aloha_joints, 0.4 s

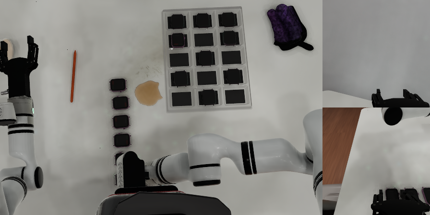R joints 43 110 -161 -92 40 42 2, 152 83 36, -2 53 -85, 100 -1 -3, 46. L joints -22 -119 157 11 -85 72 -13, 484 317 141, 100 7 -1, 7 -98 19, 62. Camera 96 -9 1033, 23 -1 -97, -6 -100 0
[-0.388, -2.069, 2.734, 0.201, -1.484, 1.252, -0.229, 1.00, 0.754, 1.923, -2.815, -1.606, 0.691, 0.734, 0.034, 0.74]

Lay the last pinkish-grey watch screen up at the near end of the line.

[-0.388, -2.069, 2.734, 0.201, -1.484, 1.252, -0.229, 1.00, 0.647, 1.861, -2.705, -1.701, 0.608, 0.813, 0.096, 0.72]
